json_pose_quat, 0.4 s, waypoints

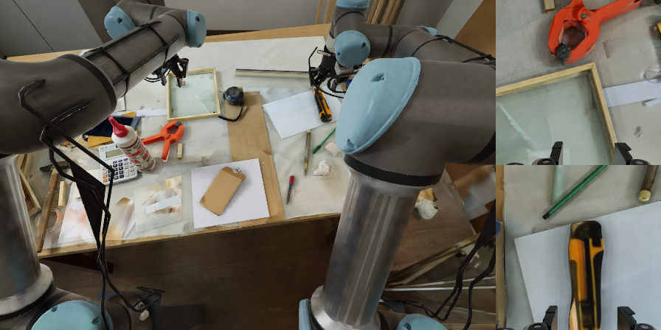R 730 -241 71, 0 0 -100, -15 99 0, 56. L 723 281 100, -9 3 -100, 9 100 3, 50. Camera 65 -13 766, 46 3 -89, 4 -100 -2
{"right": {"position": [0.730, -0.241, 0.071], "rotation": [0.002, 0.074, -0.997, 0.000], "gripper": 0.056}, "left": {"position": [0.723, 0.281, 0.100], "rotation": [0.043, -0.044, -0.998, -0.015], "gripper": 0.050}}

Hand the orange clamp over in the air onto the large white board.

{"left": {"position": [0.582, 0.277, 0.046], "rotation": [0.126, -0.298, -0.945, -0.041]}}
